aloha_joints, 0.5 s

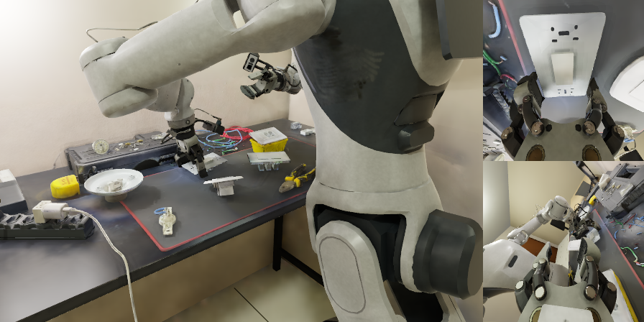R joints -26 -53 25 -59 57 -40 74, 472 -74 225, -8 100 3, 50 7 -86, 53. L joints 26 -47 -14 -90 36 -44 -60, 404 171 12, 0 -22 -98, -100 0 0, 86. Camera -419 628 420, 74 -56 -38, -61 -80 0
[0.457, -0.825, -0.245, -1.566, 0.634, -0.766, -1.055, 0.71, -0.453, -0.924, 0.444, -1.022, 0.992, -0.706, 1.284, 0.44]

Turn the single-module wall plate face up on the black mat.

[0.457, -0.824, -0.245, -1.565, 0.635, -0.768, -1.053, 0.93, -0.453, -0.924, 0.444, -1.022, 0.992, -0.706, 1.284, 0.44]
